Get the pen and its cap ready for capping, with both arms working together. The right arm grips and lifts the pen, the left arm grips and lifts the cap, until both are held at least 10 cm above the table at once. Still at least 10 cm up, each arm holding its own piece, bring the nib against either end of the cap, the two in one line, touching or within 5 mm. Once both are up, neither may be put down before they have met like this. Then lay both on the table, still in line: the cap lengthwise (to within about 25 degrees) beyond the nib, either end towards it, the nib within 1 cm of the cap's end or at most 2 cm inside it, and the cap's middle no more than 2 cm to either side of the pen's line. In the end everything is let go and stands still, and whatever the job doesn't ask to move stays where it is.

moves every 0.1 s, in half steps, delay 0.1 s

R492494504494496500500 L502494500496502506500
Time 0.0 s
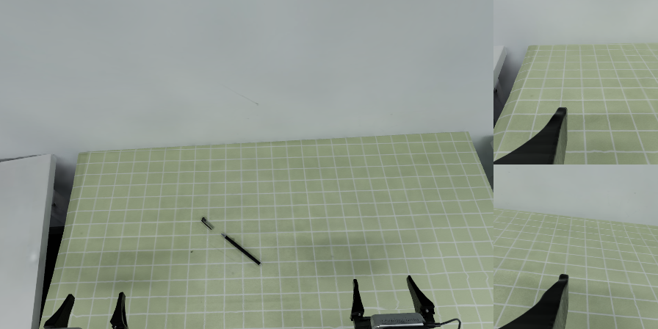C561 R570685285497525597599490506101 L419688275499530595600502501100

R484490507490490500500 L504488502492506510500
R463478516478480497494 L510474506485512519500
R449470524472472497494 L514462511479518525500
R436468533466468494493 L517458517477522533500
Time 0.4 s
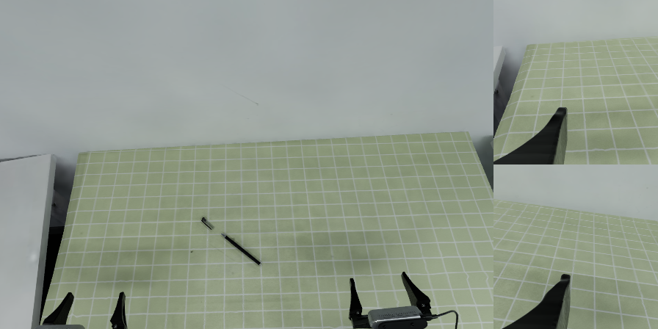C561 R566683286490532594599490514097 L420686275500535594600507497100

R430474539466466494500 L519458521476526535500
R426484543466468492495 L519464525476526535494
R422490545466468492500 L519468527477526533494
R442494533476478495500 L513478521483520525500
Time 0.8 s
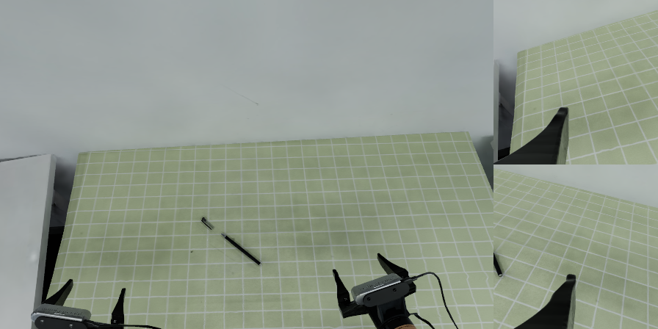C561 R555680293474550583594492534089 L422679278505547588596523482097

R441502531478480493495 L513480523485518521500
R434508533478478493500 L515482525485520521500
R434510533478478493500 L515482525485520521500
R433514531480478491500 L515482527487522521500
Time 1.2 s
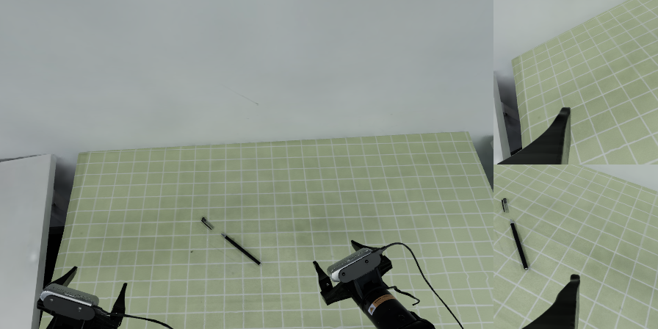C561 R544680298466562571588494547084 L424675282507555583589534470095

R427520529478476491500 L517484529485522519500
R423524529478476491500 L519486531485522517500
R421530527478478491493 L519488533485522515495
R419534520480478491493 L521490533487522513495
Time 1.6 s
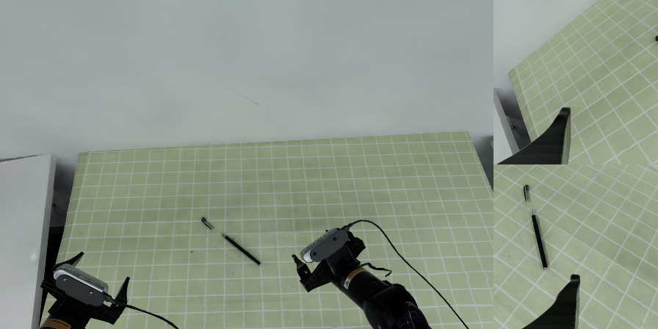C561 R533684303462572558581496558083 L426672287509562578580542457094

R419538518480478491500 L521490533487522513500
R441528513486484493500 L517492525490516510500
R442532509486484493500 L517494525490516510500
R438538505486484491500 L519496529489518512500
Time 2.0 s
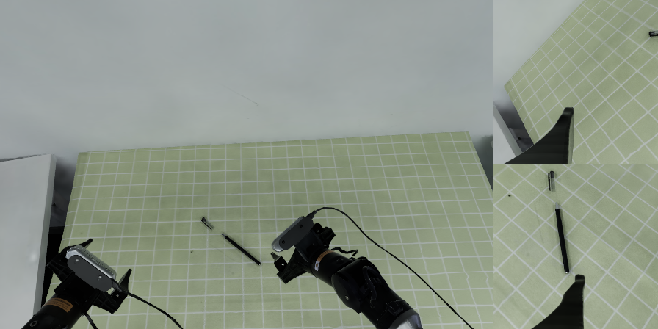C561 R521690306460579546575499567078 L428670291512568573572545447091

R428546505484480489500 L523498533487524513500
R446536504486486493500 L521498525490518510500
R452534502488488493494 L523500525490520508500
R456532498490488494494 L523500525490518508500
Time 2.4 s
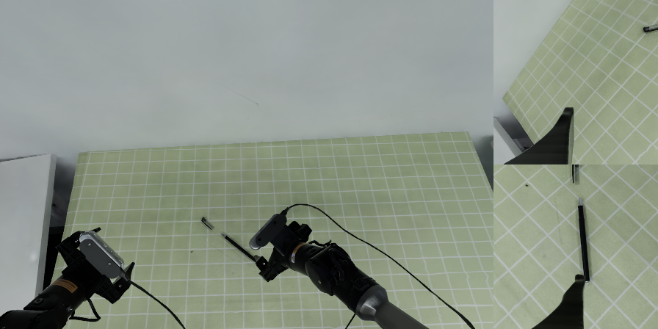C561 R512697307460584536568501573076 L430670296514573567563546437091

R456532498490488494500 L523502527492520508500
R462528496492490496500 L521502523492516506500
R468522497494492496500 L519502519494514506500
R480512499496494498500 L516500511494510502500
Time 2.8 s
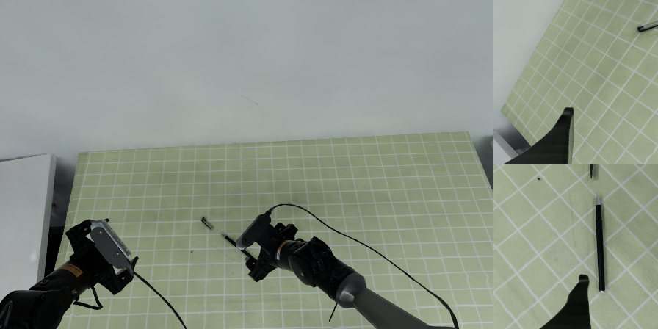C561 R506702306461587530564502577072 L432670300516576563554547430091

R488506501 L515502513494510502494
R494502502 L515504515494512504494
R496500500 L515502517494512504500
L517504517494512504500
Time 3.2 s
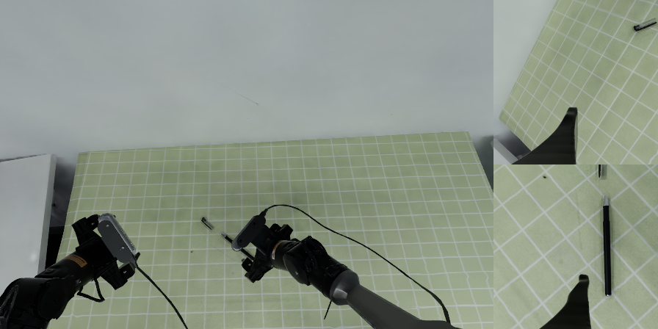C561 R504704306461588529563503578072 L433671302516578560550546426085

L519504515494512502500
L519504515494512502500
L516502511496508500500
L512500505496506500500
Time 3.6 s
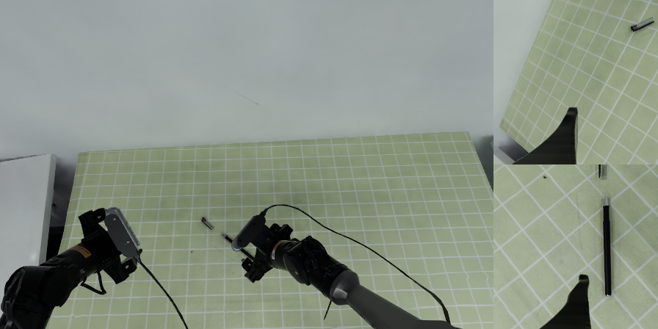C561 R504703306461588528563503578072 L434671305517580557544546423085

L510500502
L510500500
L510502502
L510502502
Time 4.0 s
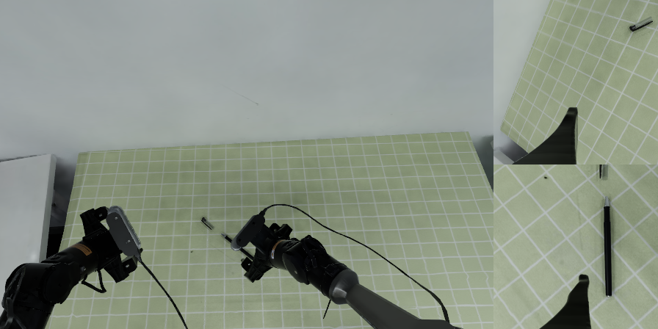C561 R504703306461588528563503578072 L435671305518581556543545422085

L510500502
L508500500
L508500500
L508500500
L508500500
L508500500
L508500500
L508500502
L506500502
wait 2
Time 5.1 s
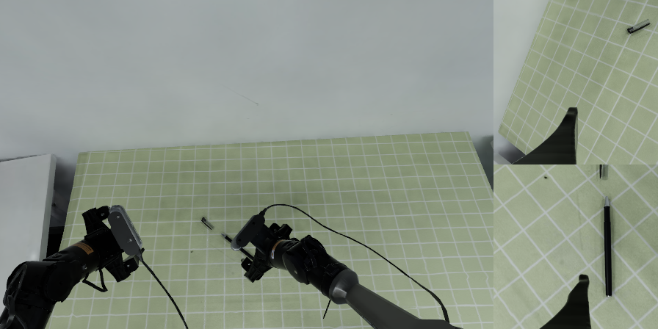C561 R504703306461588528563503578072 L436671305518581556543545421085

hold
R494514504500500500482 L506504506498504502500
R488528507500500500482 L509506514496510504500
R481550511500500500468 L515510523494516508500
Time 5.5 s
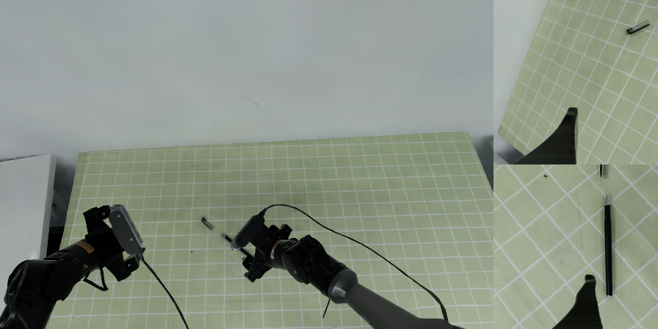C561 R503705306461588527563503578059 L436672306519581555542544420085

R477564513502500502476 L519512529492520510500
R477576511502500502489 L521516531491522512500
R484582509 L521518533491524512500
R490574506 L523520533491524512500
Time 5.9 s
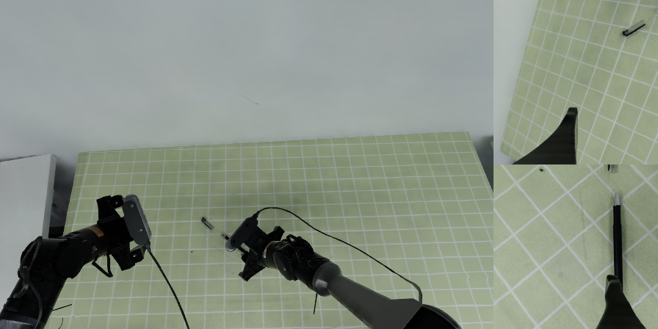C561 R500715308461588527562504578032 L439674311520585549530542415085

R494562506 L523520531489526512500
R496544502 L523522531490526510495
R498532502 L523524529490526510495
R500522500 L525524529492526510500
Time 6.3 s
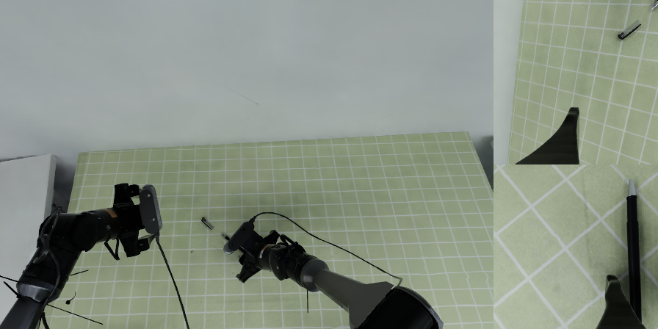C561 R498724309461588527562504578032 L443677317522589541515538409082

R502516498 L525526527492526508500
R504510498502502498468 L525526525492526508500
R506510496500502498468 L525528525492526506500
R508496492500500498483 L525530523492528506500
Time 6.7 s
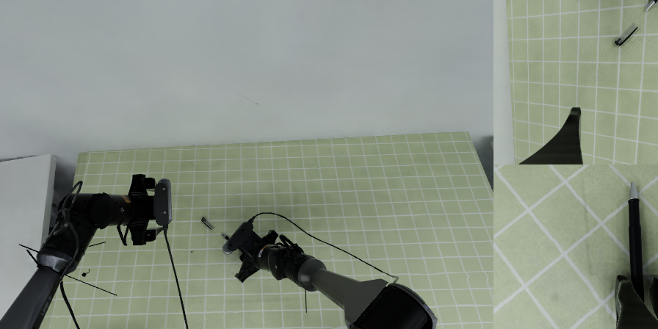C561 R497726310460587528563504578012 L447681323523591533500534406081

R508482490500498498493 L525532523492528506500
R511454486500486498493 L525532519492526506500
R511426484500474500493 L525530517492526506500
R509430488500474500493 L518522511494520504500
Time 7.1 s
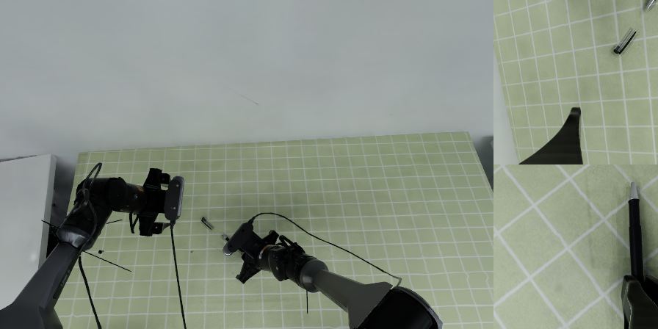C561 R498723308460588525559503581007 L451687327525594525485530406081

R508430490502470502493 L518524511494520502495
R511434488502466502493 L521530513492522502495
R511432484502460502493 L525536515492526502500
R509434484502458502493 L525540515492528504500
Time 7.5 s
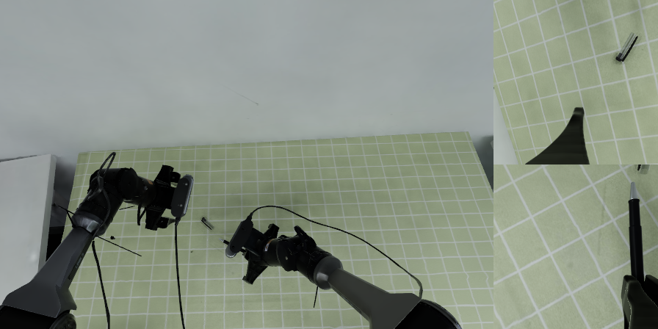C561 R499713306456588517544504590007 L455692331526595519474526407077

R509438482502456502493 L526540511492528502500
R511444480502458500493 L526540511492528502500
R509458486502470502493 L518526505494518502500
R509464486500474502493 L514524503494516502500
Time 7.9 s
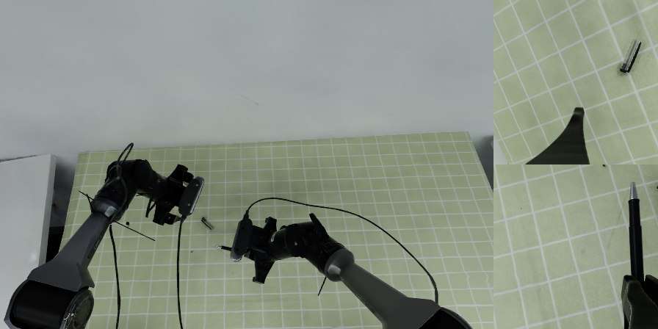C561 R499705304453588506521505598007 L459699334527596511460522411077

R507466488500476502493 L512522503494516500500
R507464488502478502493 L512522503494516500500
R505470488502482502493 L510518500494514500500
R504472490502486502493 L508514498496510500500
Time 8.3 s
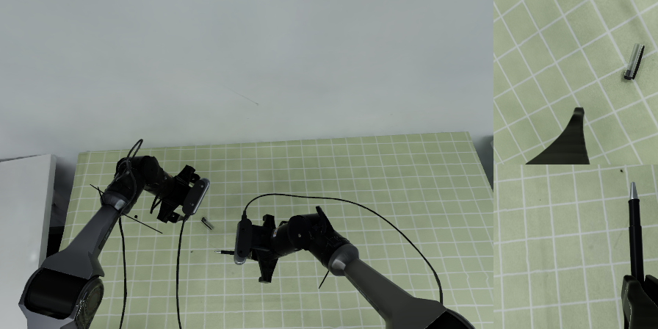C561 R499701302452588500508505600007 L461703335528596506453519414077

R502474490502490502493 L506510498498508500500
R502472490502490502493 L506510498498508500500
R502472490502490502493 L506510498496508500500
R502474490502490502493 L506508496496508500500
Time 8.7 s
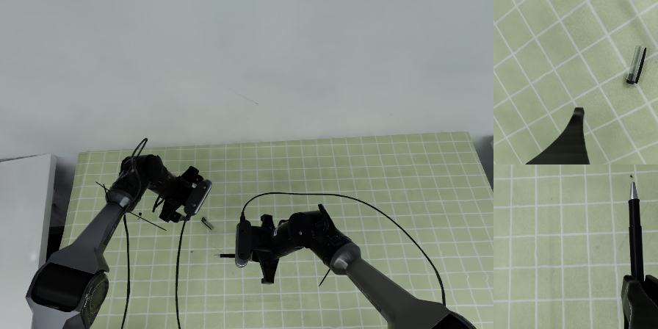C561 R499698301452588496501505600007 L462705336528596504449519416077

R504480494 L504504496
R504484498 L502502496
R504488500 L500498496
R504488500 L500498496
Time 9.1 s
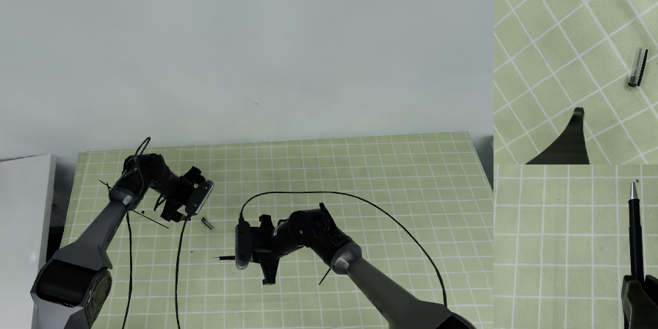C561 R499697300452587494497505600007 L463706336528596502447518417077

R504488500 L500498496
R504488500 L500498494
R504488500 L500498494
R504488500 L498498494
R504488500 L498500494
R504492500 L498500494
R504496502 L498498494
